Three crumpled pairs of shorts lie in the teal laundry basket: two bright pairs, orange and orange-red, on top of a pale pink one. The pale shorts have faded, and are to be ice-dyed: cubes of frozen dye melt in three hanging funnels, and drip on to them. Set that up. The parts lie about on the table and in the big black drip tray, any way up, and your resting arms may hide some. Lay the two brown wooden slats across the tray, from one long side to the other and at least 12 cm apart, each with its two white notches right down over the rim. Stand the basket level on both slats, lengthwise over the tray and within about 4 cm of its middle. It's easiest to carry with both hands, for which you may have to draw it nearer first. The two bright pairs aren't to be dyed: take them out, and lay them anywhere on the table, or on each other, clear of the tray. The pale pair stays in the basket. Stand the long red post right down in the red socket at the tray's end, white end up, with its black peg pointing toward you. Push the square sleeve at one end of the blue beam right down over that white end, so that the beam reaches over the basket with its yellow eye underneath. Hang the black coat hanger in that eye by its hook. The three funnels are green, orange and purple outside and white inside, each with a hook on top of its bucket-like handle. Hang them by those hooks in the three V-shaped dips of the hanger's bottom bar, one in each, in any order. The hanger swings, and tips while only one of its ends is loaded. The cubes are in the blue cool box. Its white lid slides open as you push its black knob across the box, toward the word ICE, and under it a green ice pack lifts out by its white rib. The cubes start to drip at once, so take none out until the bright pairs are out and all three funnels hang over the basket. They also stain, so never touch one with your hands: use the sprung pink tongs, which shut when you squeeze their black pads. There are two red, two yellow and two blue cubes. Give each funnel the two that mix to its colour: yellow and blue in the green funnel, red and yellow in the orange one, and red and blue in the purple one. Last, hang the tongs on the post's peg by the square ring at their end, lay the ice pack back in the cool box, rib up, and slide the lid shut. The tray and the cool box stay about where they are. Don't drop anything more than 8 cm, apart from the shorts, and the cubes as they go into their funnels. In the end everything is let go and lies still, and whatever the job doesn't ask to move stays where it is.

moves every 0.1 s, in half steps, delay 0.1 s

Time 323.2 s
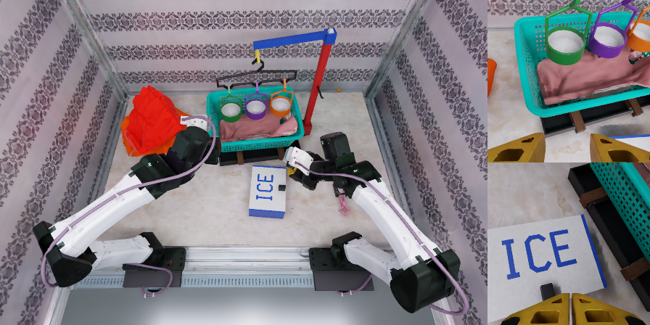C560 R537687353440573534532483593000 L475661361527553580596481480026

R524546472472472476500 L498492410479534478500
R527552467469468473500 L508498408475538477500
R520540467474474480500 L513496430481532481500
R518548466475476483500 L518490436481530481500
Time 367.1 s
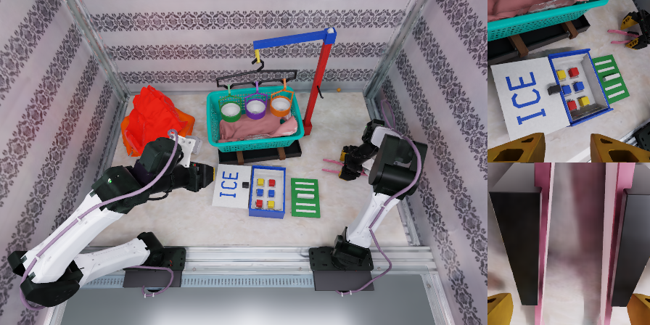C560 R595734379470595508477501403068 L477662338557566549582459461026

hold
hold
R499500498500500500460
R499500498500500500460
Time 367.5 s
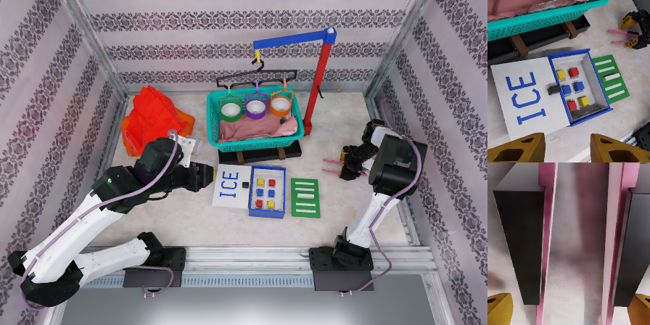C560 R595734379470595508477501403049 L477662338557566549582459461026

R499500498500500500477
hold
hold
hold
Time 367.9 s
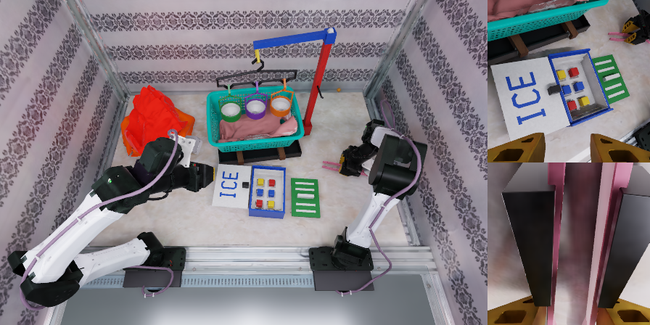C560 R595734379470595508477501403028 L477662338557566549582459461026

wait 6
R501484497
R501470496498500501500
R501454497
R501440497
R503418503
R505402507
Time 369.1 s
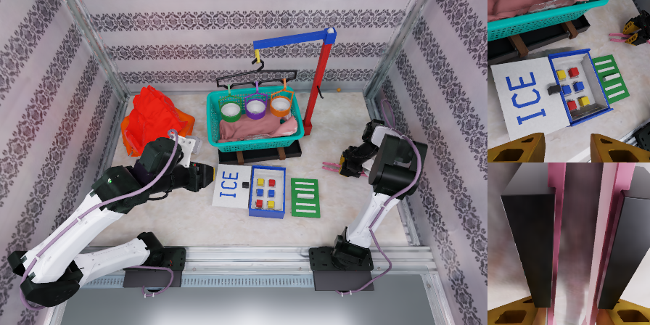C560 R594733378469595505477498403028 L477662338557566549582459461026

R505392507506500498500
R503390501
R501416497
R500440494
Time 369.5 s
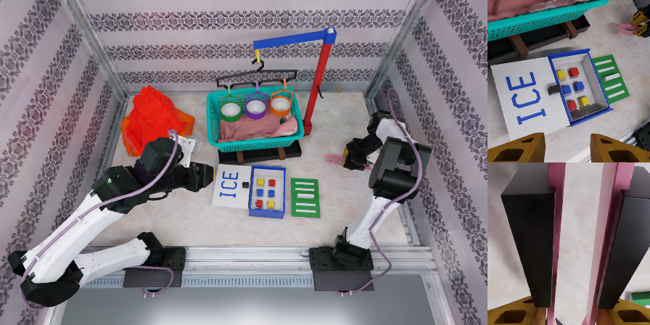C560 R595721380470595507477500403028 L477662338557566549582459461026

R499460492
R501464497
R503464501
R504468505506500498500
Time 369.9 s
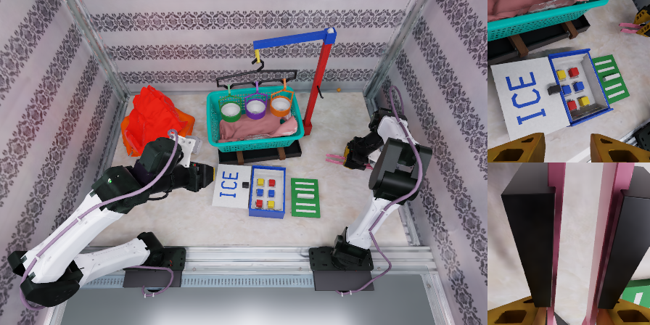C560 R595719378469595505477498403028 L477662338557566549582459461026

R503476503506500498500
R503490501
hold
hold
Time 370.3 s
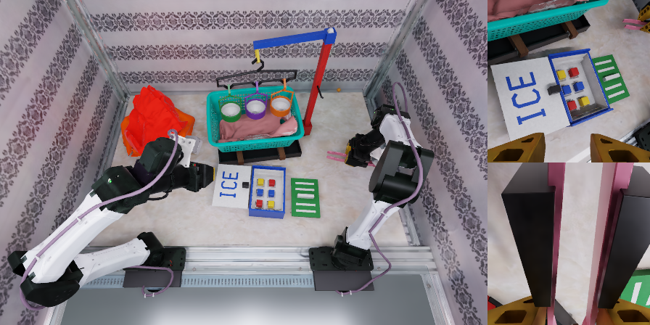C560 R595715379470595508477500403028 L477662338557566549582459461026

R501502502
hold
R505502509505494490500 L507496495493498492500
R508502516512486479500 L516492490486494484500
R500496517516478469500 L511496496479490476500
R488492519523472462500 L503498503474488469500
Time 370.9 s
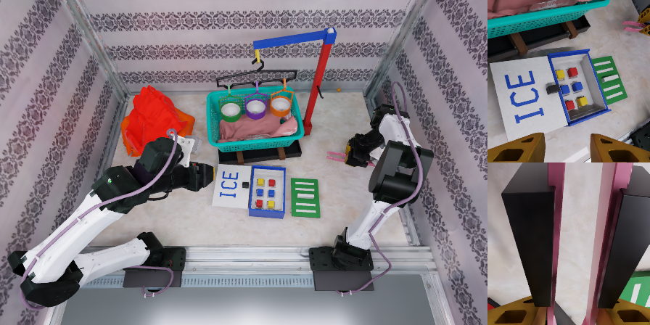C560 R594715380474596508480503402028 L478662338558566548582454465026

R478490514523468458500 L489504512473484465500
R476492511523468458500 L476510521474480463500
R477490512524468455500 L469510520475480460500
R479490512526468455500 L467506520479482459500
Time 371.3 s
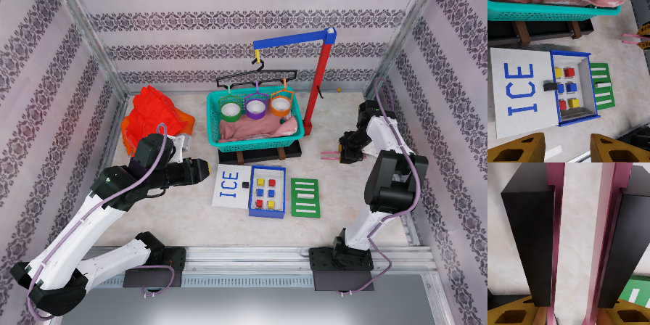C560 R587711379488598514499514401028 L472665342559565548578439486026

R479486512526468455500 L467506520479482459500
R478482514528468454500 L468508518481484458500
R478478514528470454500 L467512516480484456500
R476476515531470455500 L464514513482484455500
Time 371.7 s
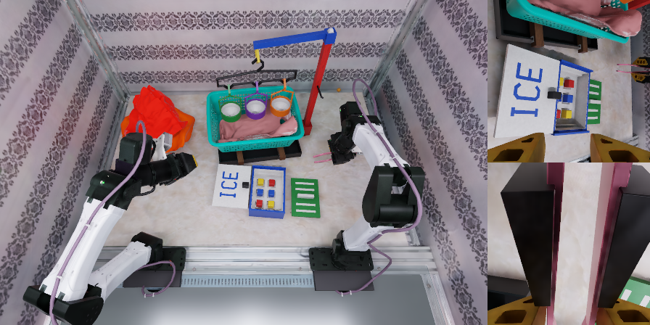C560 R579708378501597523519522404028 L463670347561561551567426508026

R476474515533470454500 L465514510484484455500
R476472515535470454500 L465514508485484457500
R474470516535472456500 L468514505485484457500
R473466518537472455500 L468514505486484456500
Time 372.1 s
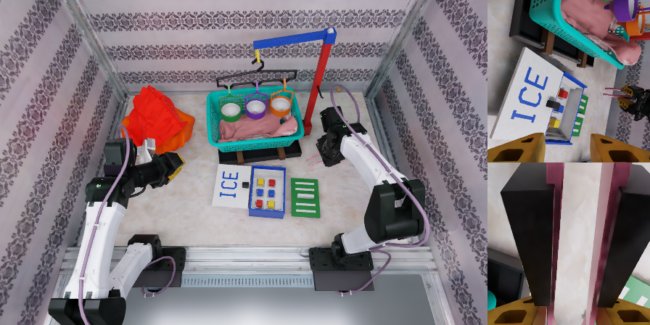C560 R573704376511593534538527412028 L455674350563556555551418525026

R471464521540474456500 L469514503488484453500
R469462521540474456500 L468512501488484453500
R466460525542476457500 L476506498490486455500
R465460527544478457500 L482500496491488457500
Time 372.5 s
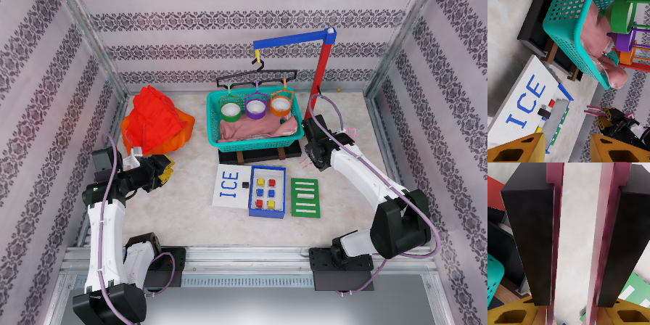C560 R565700375519585548558530424028 L447679351563549560529413540026

R461460529545478459500 L494498496488492462500
R459460527545478459500 L503494497488494466500
R454460525544478461500 L509494497491498476500
R450460522544478461500 L509496497496500482500
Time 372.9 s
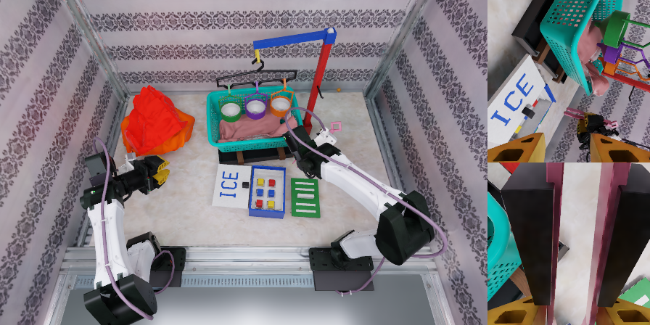C560 R556697375523574563575528440028 L444679351565543562512413547026

R447460517542478462500 L508496497498502488500
R446460511540478463500 L508496497500504489500
R446458502538478463500 L507496495501504491500
R447458493535476462500 L507496495502506493500
